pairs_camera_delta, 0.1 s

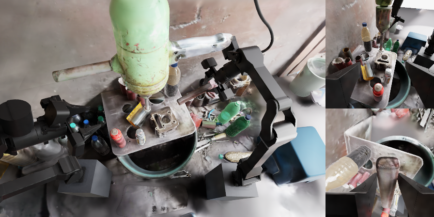R 193 -97 782, -41 31 86, 44 89 -12, 27. L -219 28 543, 72 -24 65, 60 70 -39, 72. Camera 835, 2 -50 -87

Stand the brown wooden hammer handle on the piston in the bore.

R: position x=-29 y=+2 z=-1 rotation rx=+12.4 ry=-3.9 rz=-13.4 grip=-27 | L: position x=+0 y=+0 z=+0 rotation rx=+0.0 ry=+0.0 rz=+0.1 grip=+1
